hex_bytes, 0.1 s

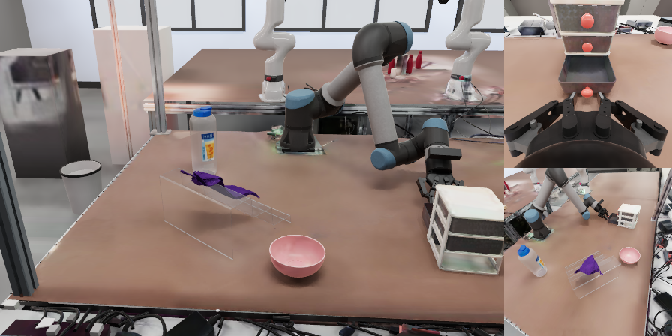R 573 601 1100, -14 61 -78, -99 0 17, 43. Camera 632, 0 40 92, 100 0 0

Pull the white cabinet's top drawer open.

83A8007D08008008007E9
